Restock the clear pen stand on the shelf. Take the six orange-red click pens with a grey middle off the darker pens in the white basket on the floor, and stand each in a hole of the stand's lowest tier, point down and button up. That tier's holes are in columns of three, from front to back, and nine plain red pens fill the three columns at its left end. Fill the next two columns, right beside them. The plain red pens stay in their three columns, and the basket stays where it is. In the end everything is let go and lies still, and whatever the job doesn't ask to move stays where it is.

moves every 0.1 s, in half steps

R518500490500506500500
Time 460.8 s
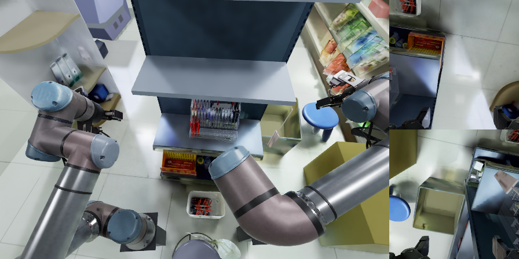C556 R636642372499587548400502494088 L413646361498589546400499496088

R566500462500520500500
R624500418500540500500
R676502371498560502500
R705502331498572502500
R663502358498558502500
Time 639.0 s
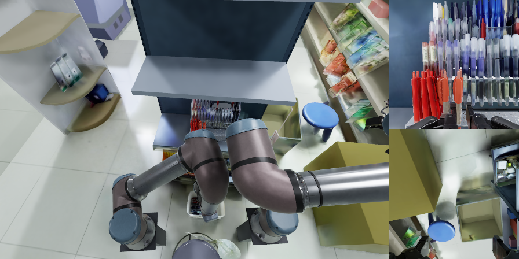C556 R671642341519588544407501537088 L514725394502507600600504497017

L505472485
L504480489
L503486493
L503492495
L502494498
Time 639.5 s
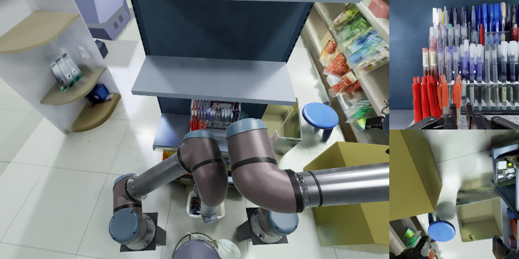C556 R671642341519588544407501537088 L515722392502507600600504497017

L502496498
L502496500
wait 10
L504500497498502500500
L511494494496504499500
L526486487494508499500
L540476478492510500500
L555470467487514498500
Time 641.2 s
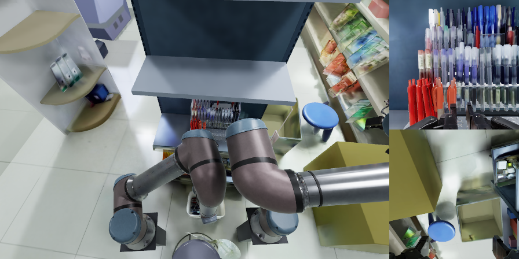C556 R671642341519588544407501537088 L518720391505509599600503494017

L565466457484518499500
L569466446480520500500
L566470434476520501500
L561476425474520501500
L549486417470520502500
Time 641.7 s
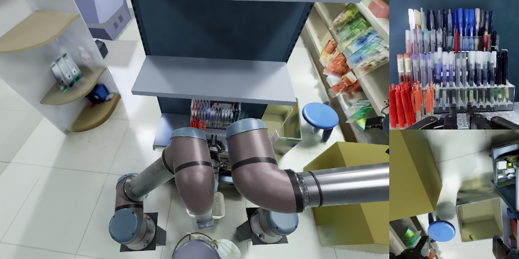C556 R671642341519588544407501537088 L528715382515519597599502484017

L534496412468518502500
L515508409468514502500
L496518409468510504500
L481526412468508504500
L468530419471504506500
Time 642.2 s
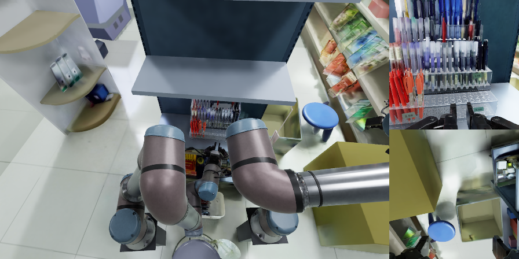C556 R671642341519588544407501537088 L531715370522534592597500477017

L459532429474502505500
L457532439479500506500
L460528451483500505500
L467522466489498504500
L477516478493500504500
